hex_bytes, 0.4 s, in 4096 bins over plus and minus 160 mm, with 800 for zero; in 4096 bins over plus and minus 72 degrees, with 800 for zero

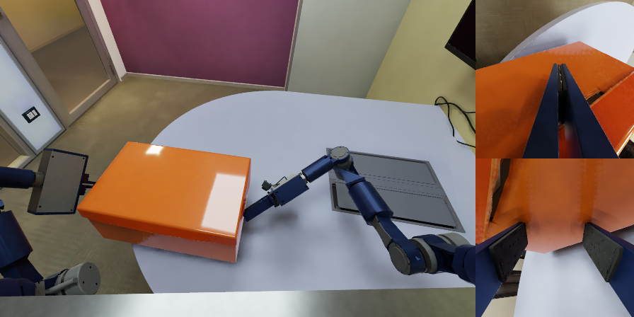R 31 578 338, -83 42 -36, 11 77 63, 60. L -390 546 412, 43 77 48, 14 -58 81, 0. Base. Head 0 45. Camera 668, 0 72 69, 100 0 0

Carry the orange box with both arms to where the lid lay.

7E38F684581C7CE7F74CC8537348997F181D7D6FFF801800802800800
